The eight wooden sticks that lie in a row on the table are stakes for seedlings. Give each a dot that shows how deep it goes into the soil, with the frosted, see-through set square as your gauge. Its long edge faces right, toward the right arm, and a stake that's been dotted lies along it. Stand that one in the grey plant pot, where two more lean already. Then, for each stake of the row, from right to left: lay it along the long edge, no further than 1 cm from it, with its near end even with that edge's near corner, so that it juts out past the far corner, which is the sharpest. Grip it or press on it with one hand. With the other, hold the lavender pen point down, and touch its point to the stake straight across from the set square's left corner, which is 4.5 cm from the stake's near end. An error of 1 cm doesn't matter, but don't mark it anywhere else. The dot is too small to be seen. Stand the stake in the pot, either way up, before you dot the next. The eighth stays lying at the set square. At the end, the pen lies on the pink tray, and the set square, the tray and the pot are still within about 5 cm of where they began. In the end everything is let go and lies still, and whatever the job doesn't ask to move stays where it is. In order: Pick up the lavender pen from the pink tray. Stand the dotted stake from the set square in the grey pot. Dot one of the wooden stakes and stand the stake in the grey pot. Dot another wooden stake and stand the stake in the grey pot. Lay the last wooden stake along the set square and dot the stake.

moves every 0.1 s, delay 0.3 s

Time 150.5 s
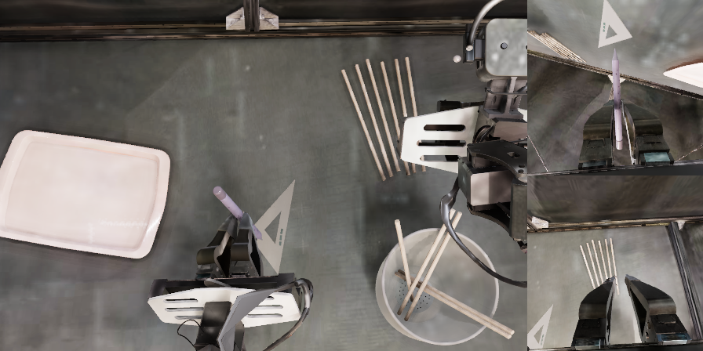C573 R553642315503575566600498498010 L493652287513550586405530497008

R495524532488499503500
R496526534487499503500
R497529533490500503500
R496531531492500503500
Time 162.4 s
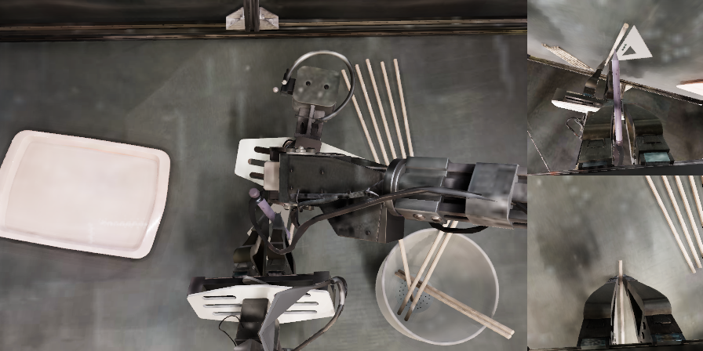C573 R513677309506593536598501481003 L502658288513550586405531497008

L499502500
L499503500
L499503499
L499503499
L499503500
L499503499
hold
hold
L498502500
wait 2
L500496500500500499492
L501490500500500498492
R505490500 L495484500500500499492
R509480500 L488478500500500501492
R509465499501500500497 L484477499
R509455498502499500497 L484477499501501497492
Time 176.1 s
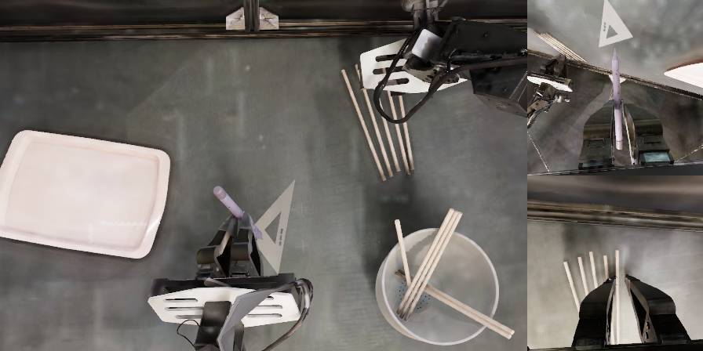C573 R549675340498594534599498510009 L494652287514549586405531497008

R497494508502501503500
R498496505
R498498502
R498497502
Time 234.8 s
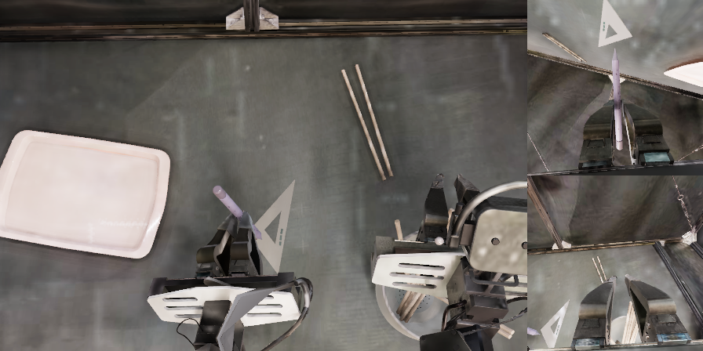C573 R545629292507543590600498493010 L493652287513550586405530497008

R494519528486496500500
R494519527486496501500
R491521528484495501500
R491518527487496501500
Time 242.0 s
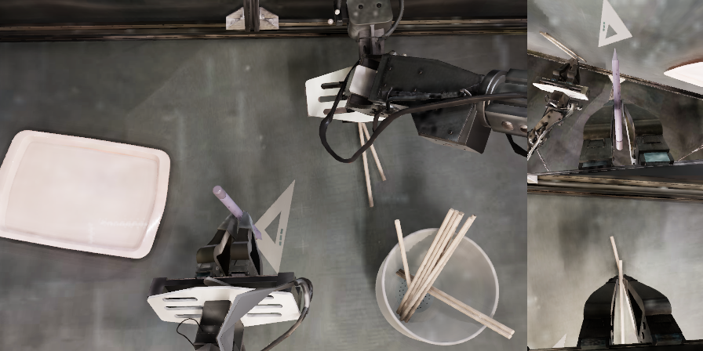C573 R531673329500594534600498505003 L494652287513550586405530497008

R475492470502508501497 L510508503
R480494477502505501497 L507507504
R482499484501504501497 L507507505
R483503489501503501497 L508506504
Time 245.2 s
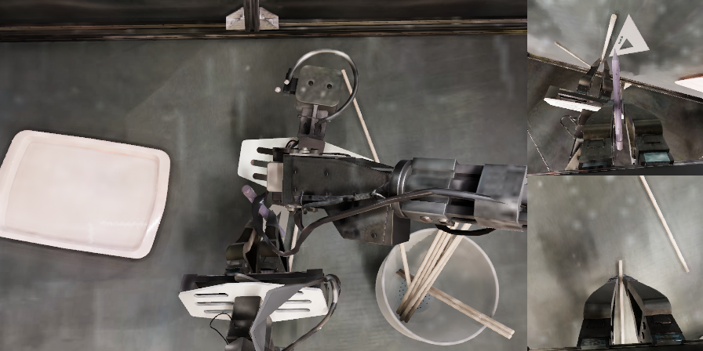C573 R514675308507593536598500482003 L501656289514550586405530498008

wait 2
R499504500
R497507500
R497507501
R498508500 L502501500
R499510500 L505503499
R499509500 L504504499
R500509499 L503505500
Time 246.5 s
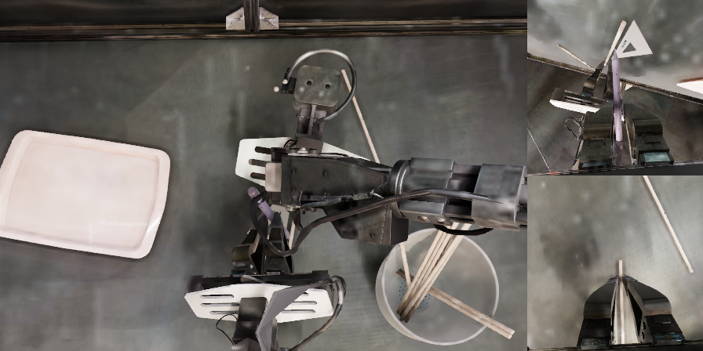C573 R513675309506593537598501481003 L502657288514550586405530498008

R500505499
R500503499
R500503500
R500502499
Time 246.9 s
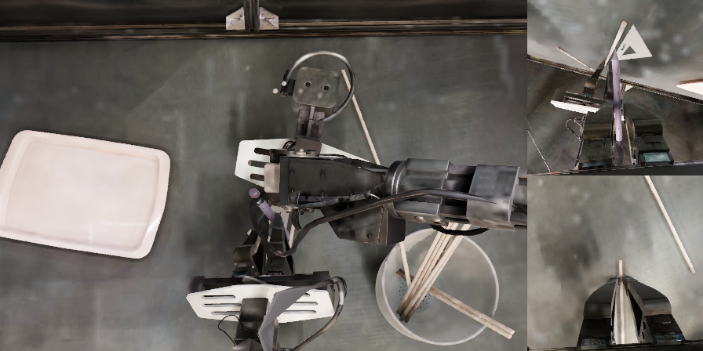C573 R513676309506593537598501481003 L502658288513550586405530498008

R501502499
hold
hold
R500502499
hold
hold
hold
R501502499
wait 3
R502502499
hold
L499503500
R501501499 L499505500
L499505500
R501501499 L498504501
R501501499 L499503500
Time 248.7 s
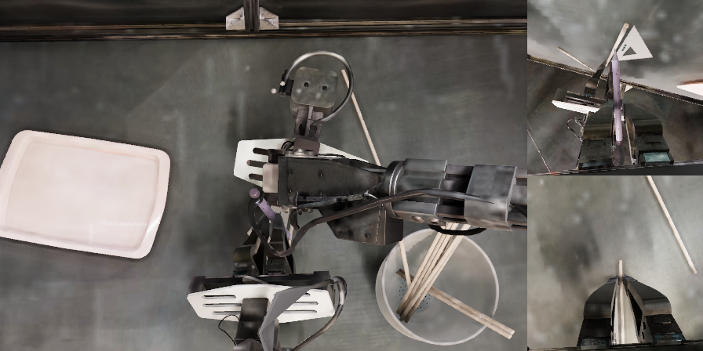C573 R513677309506593537598501481003 L503658288514550586405531497008

L499502500
L498503500
R502501499 L498502500
R501502500 L499502500
L498502500
hold
L499502500
hold
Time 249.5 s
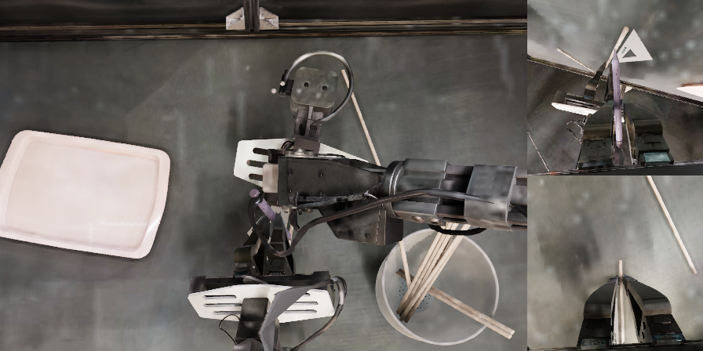C573 R513677309506593537598501481003 L503659288514549586405531498008

hold
R502501499 L498502500
hold
R501502500
R501501499 L500494499
R501500499 L501489499500500499493
R505489500 L495484499500500499493
R510480499 L489478498500500501493
R510466498500501500497 L486477498
R507453500 L487479497500500497493
R505450500502500501497 L487483496500501496493
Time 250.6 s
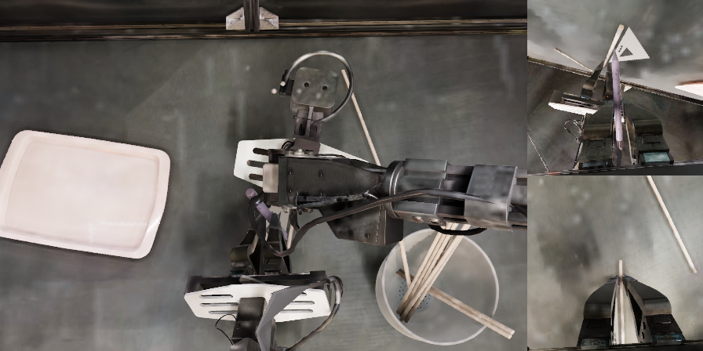C573 R514676308507593536598500481003 L501658289513550586404529497008

R504449499507501500497 L492486493500501496493
R503447497512501500497 L496487493500502497493
R501447495514501500497 L498488494500501497493
R502446495516501499497 L500488495500501497493
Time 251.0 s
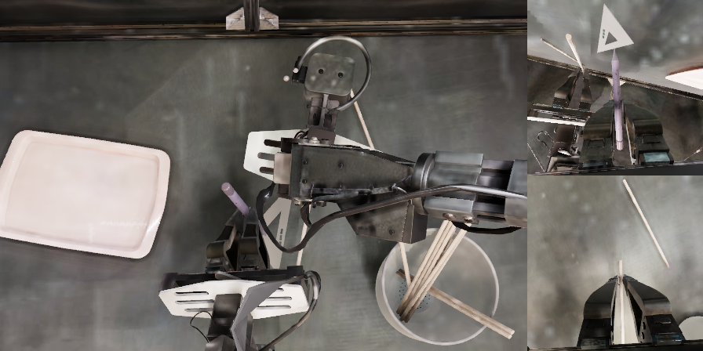C573 R517666307510593536598498480003 L495655289511550586404528496008

R503446496518502499497 L502490495500501497493
R503450497516501499497 L503490496500501497493
R505451495516501499497 L504490496500501496493
R509450494517502499497 L504490496500501496493
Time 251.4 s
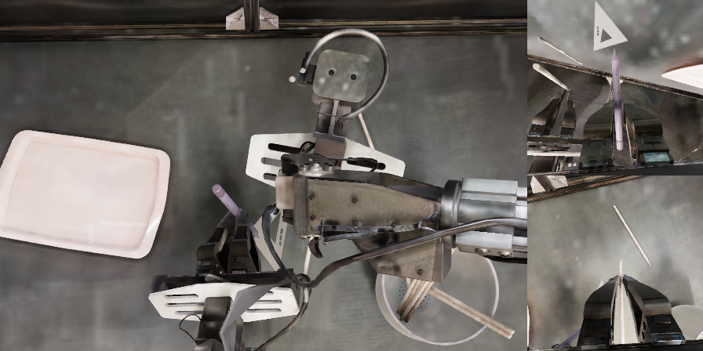C573 R519652305514586550598497478003 L493655288511550586404528496008

R509454493516502499497 L504490496500501497493
R513456491516502499497 L504493496
R518456489517503498497 L503495497
R519459489516502498497 L502497500
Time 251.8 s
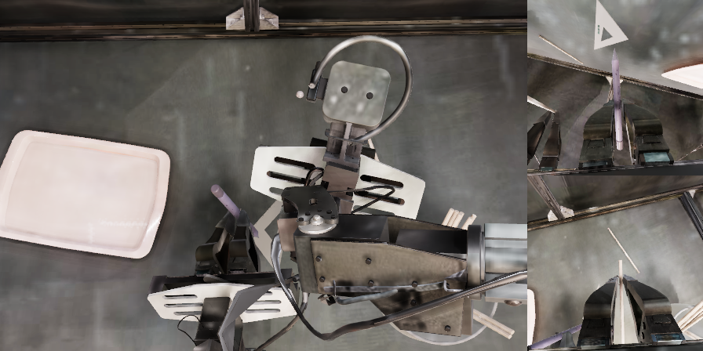C573 R522639302518574564597497476003 L493654288512550586404529496008

R524464486515502497497 L502497499
R528466485515503497497 L502498499
R531467483516503496497
R532469482516502496497
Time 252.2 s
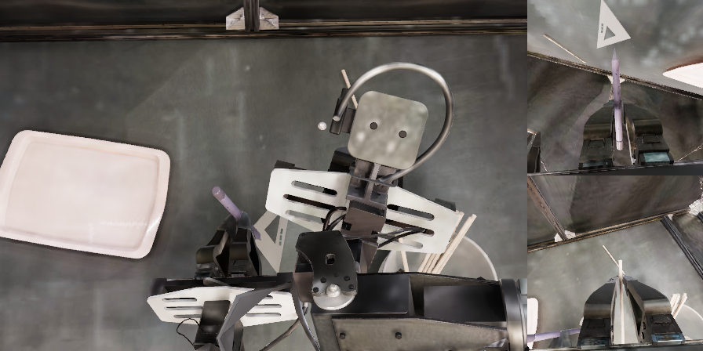C573 R527627297522561576596499474003 L493653287513550586405530497008

R533471480516502496497
R533474481516503496497
R533485478518503495497
R532496476520503494497
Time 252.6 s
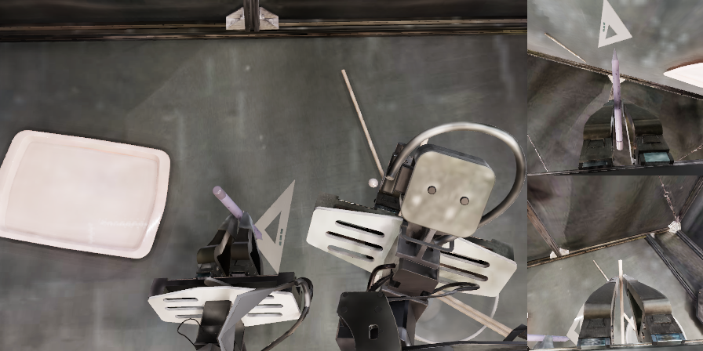C573 R537619291526546585596498471003 L494652287513550586405530497008

R522500483515501495497
R512512488512501495497
R507525491511501496497
R506531490511501495497
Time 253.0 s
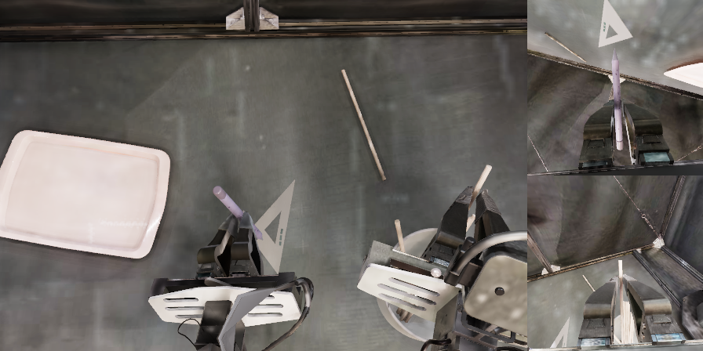C573 R547615283531527591595500468003 L494652287513549586405531497008

R505522492508500496497
R503518494506501497497
R502516496506501497497
R502516497505501497497
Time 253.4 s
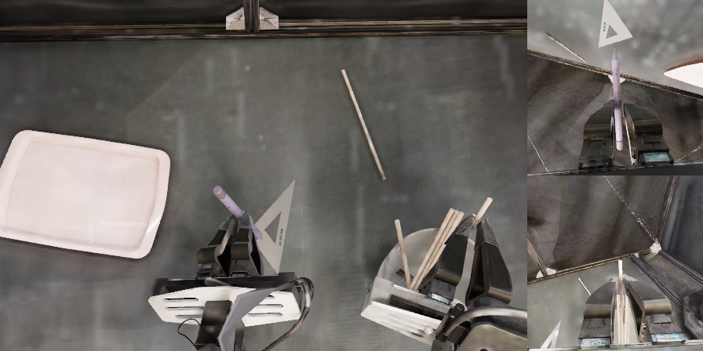C573 R549624279532515594595500468003 L494652287513549586405531497008

R502513498504500498497
R502510498504500498497
R502508499504500498497
R503507499503501498497
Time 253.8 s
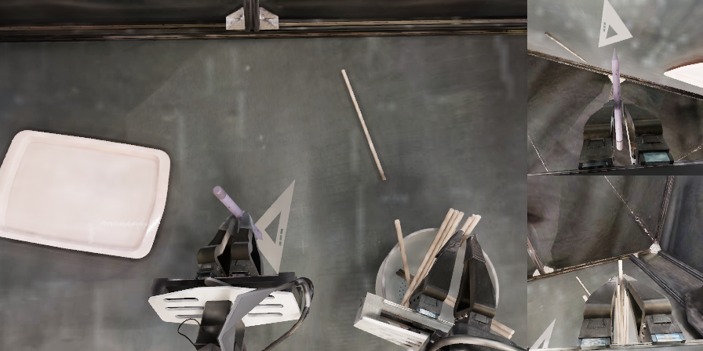C573 R548630277533509594594500467003 L494652287513549586405531497008

R502506498
R502506498503500499497
R502505499503500499497
R501503499
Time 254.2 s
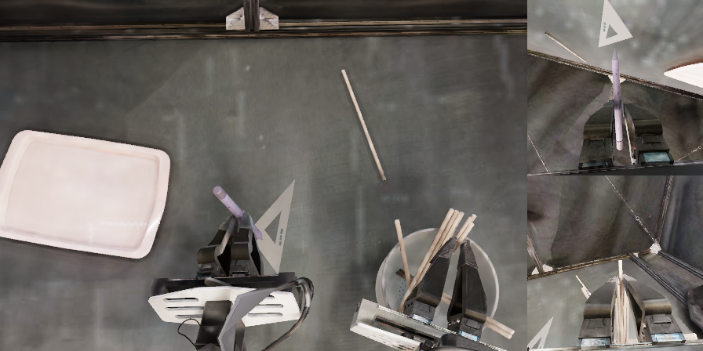C573 R548634276533507594595500467003 L494652287513549586405531497008

R502500500
R502498500
R502497500
R502497501
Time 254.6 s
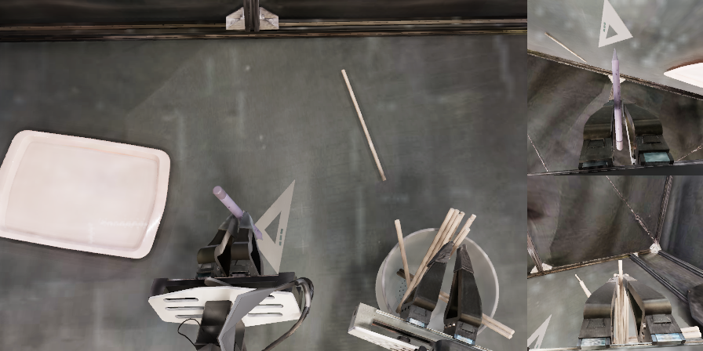C573 R548636276533505594595499467003 L494652287513549586405531497008

R502497501
R502498500
R501498500
hold
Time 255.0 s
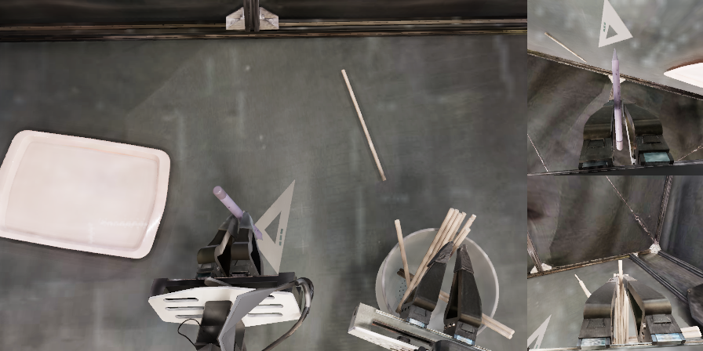C573 R548636276533504594594499467003 L494652287513549586405531497008

hold
hold
R500499500500500500514
R500499500500500501507
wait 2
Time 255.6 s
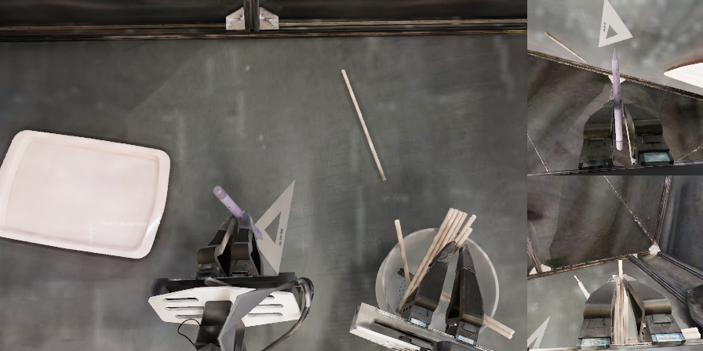C573 R549636276533503594594499467004 L494652287513549586405531497008

hold
hold
hold
R498496506496497501500
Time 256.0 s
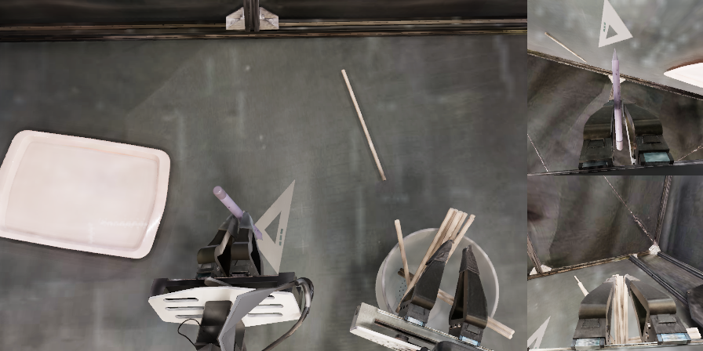C573 R549636276533503594594499467010 L494652287513549586405531497008

R496492511492494502500
R494488519487490502500
R493486524484488502500
R492488528482487503500
R492490529482487503500
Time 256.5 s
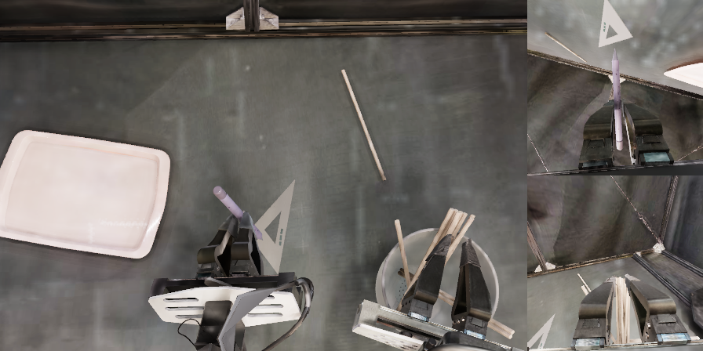C573 R548634278528510596596499472010 L494652287513549586405531497008

R492495531482488502500
R491499532481488502500
R490506534481489501500
R489511536480489501500
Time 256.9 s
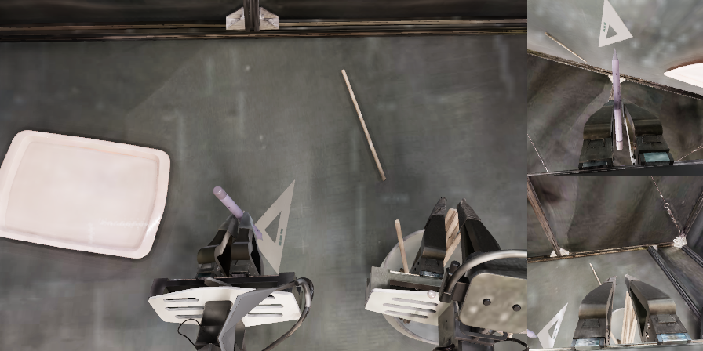C573 R546630285514528595599498486010 L494652287513549586405531497008

R490519536481491499500
R490523535481492499500
R492520526486494499500
R491520526486495500500
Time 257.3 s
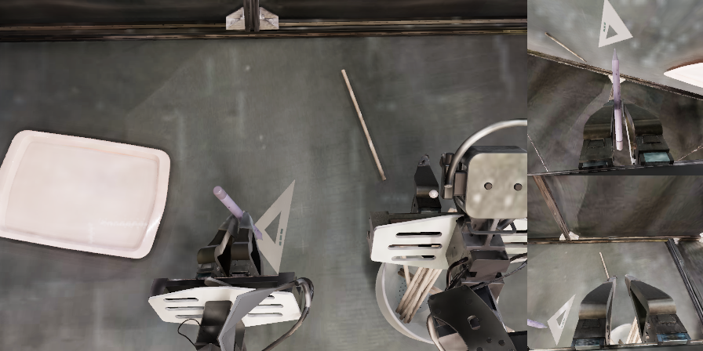C573 R542631298498553585600498503010 L494652287513549586405531497008

R488522528484494499500
R489519526486495499500
R488520529486496500500
R486522531485494500500
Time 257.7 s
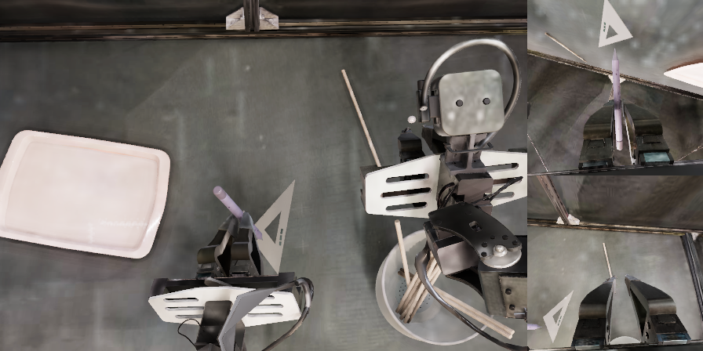C573 R540638307494568573599497512010 L494652287513549586405531497008

R487519528487496500500
R487520529487497501500
R485523529486496501500
R485524531487496501500
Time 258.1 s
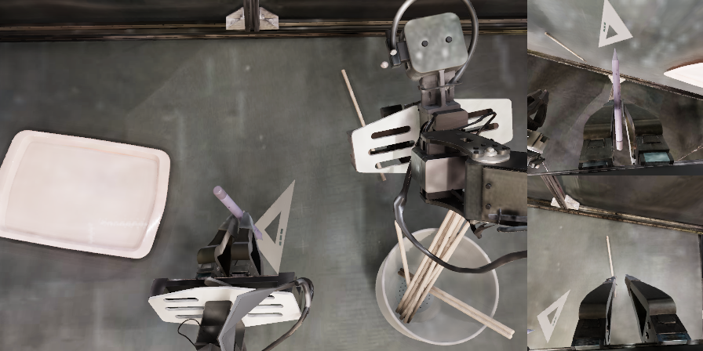C573 R538645316492580559598496519010 L494652287513549586405531497008

R487527532489498502500
R487530530491498502500
R487530528492498502500
R489522522495499502500
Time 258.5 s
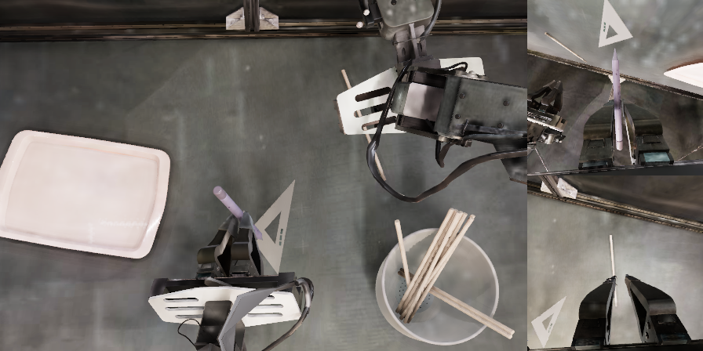C573 R536652324491588547597497525010 L494652287513549586405531497008

R490519519497500502500
R490517517
R491516516
R492513515
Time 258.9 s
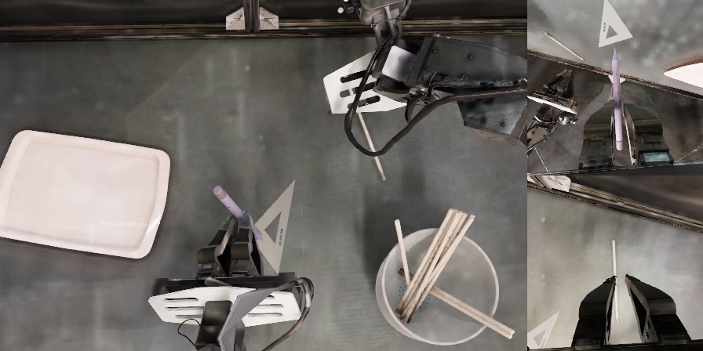C573 R534664331491593536596499528010 L494652287513549586405531497008

R493510514500500502500
R493508513
R493506513
R493506512
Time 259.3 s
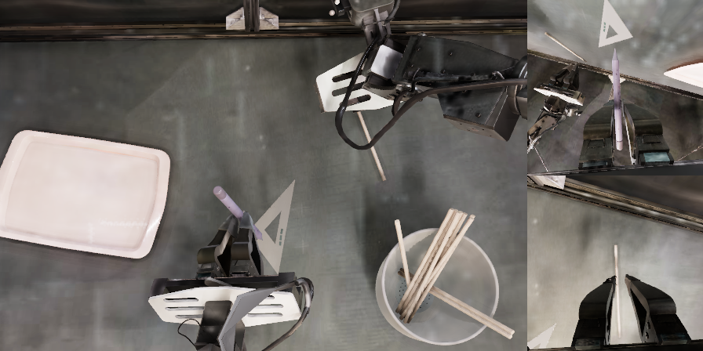C573 R533669334491593535596499528010 L494652287513549586405531497008

R494506512
R493506512
R494503511
R495500510
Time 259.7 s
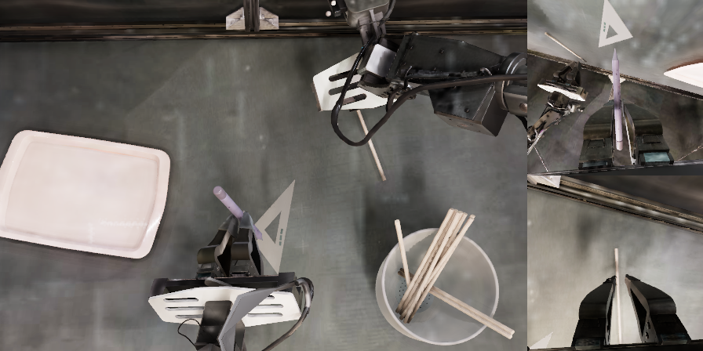C573 R532673335491594534596499528010 L494652287513549586405531497008

R494498509
R495498509
R495498509
R495499508
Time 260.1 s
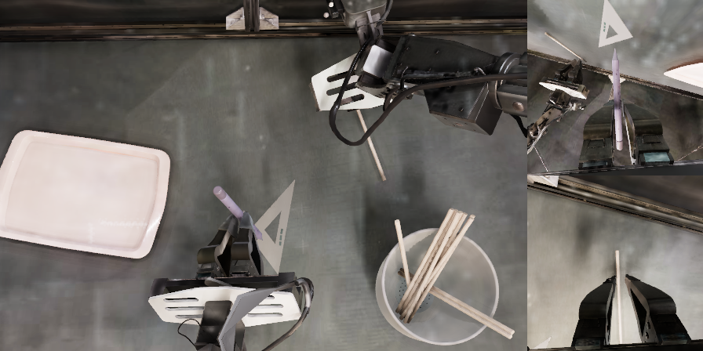C573 R532674336491594534596499528010 L494652287513549586405531497008

R496499507
R497499504
R498499502
hold
hold
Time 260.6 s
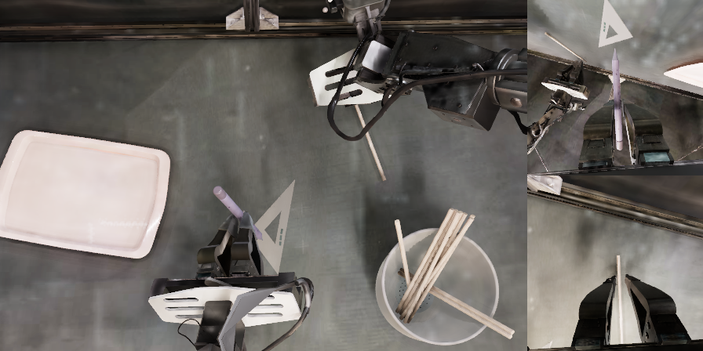C573 R531674338490593535596500528010 L494652287513549586405531497008

hold
R499502502
R498504503
R499506503
R499507502
R500508500
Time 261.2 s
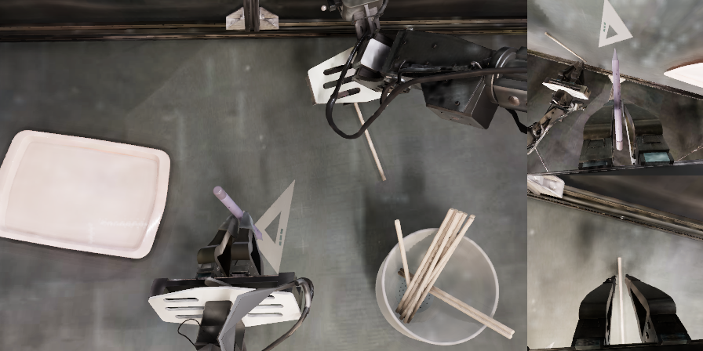C573 R531674338489593535596501528010 L494652287513549586405531497008

R501506500
R501503500
R502502499
R502501499
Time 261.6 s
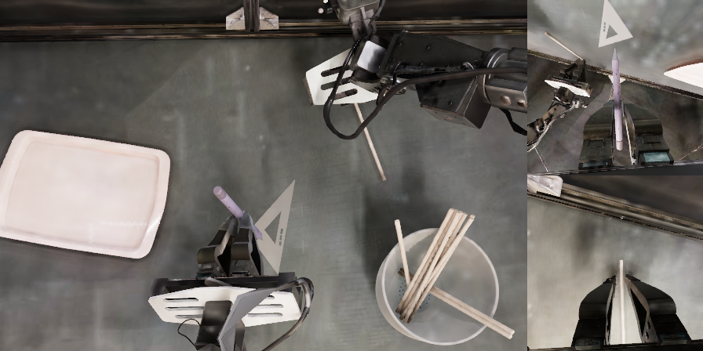C573 R530676339489593535596501528010 L494652287513549586405531497008

R501501499
R502501499
R503502499
R502502498
R501502498
R502501499
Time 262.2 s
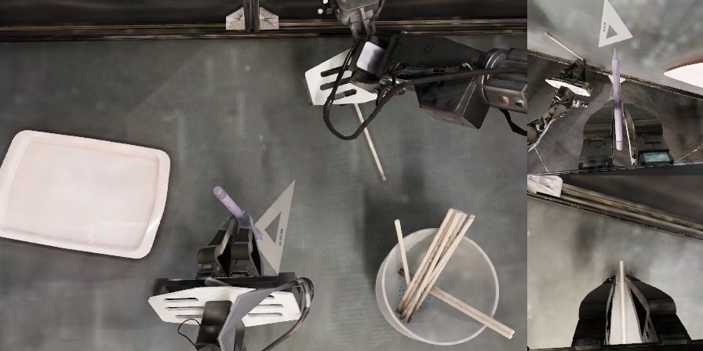C573 R530676339489593535596501528010 L494652287513549586405531497008

R501502498
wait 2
R501501499
R501501499499500500490
R501501499499499500490
R501501499
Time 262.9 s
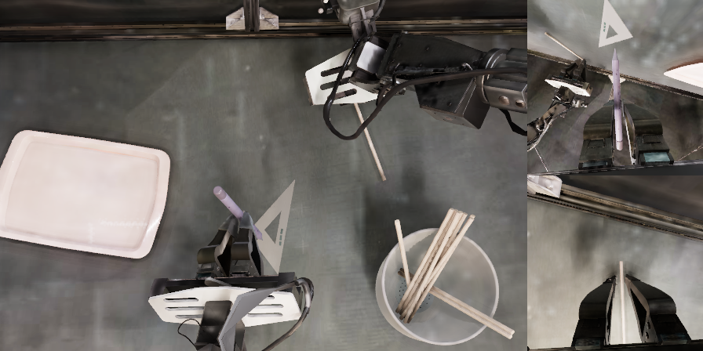C573 R530676339489593535596501528010 L494652287513549586405531497008

hold
R501490498500501500500
R499479496500502500497
R493477483500508500497
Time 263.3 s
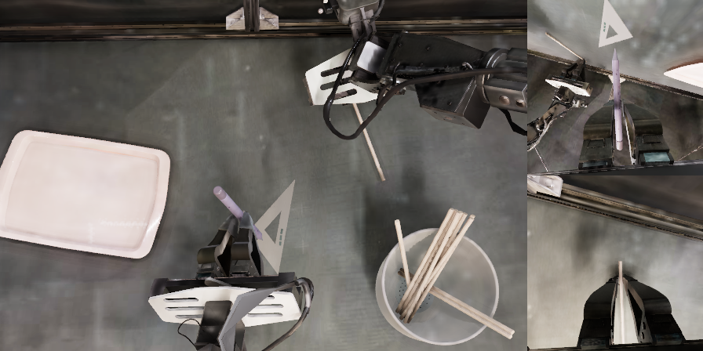C573 R530676339489593535596501528003 L494652287513549586405531497008

R484477473501512501497
R480480474502509502497
R478484471502509502497 L502501501
R478485471503513502497 L504503502
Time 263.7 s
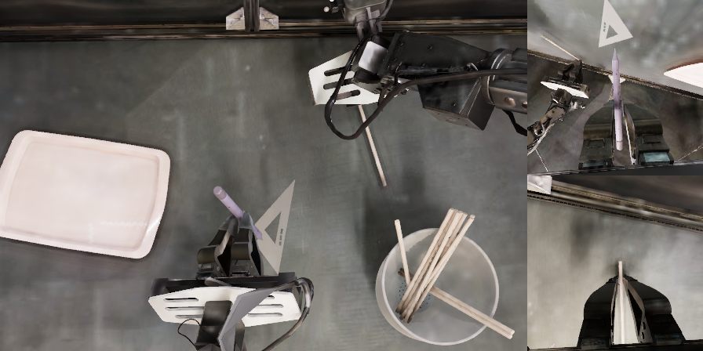C573 R532675337493594534597499522003 L494652287513549586405531497008

R479486474503511502497 L505504502
R475487472503510502497 L507506503
R478489473502511502497 L509507504
R479490474502511502497 L509507504
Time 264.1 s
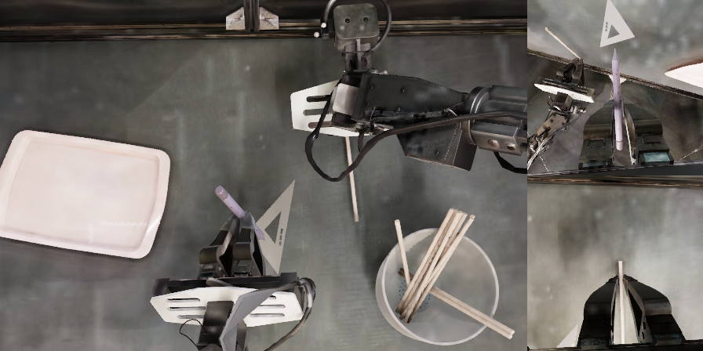C573 R527673324500594534600499504003 L494652287513550586405531497008

R484493482501506501497 L506505505
R485498489501504501497 L505505506
R485502493501504501497 L505505507
R485504493501503501497 L505506506
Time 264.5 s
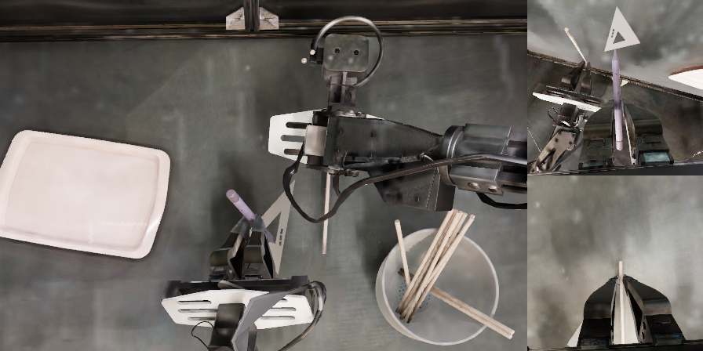C573 R522671315503593535600500491003 L497653287514550586405531498008

R485502493501502501497 L505505506
R486500494 L504505506
R487500496502501502497 L503504506
R487500496502501502497 L503504506
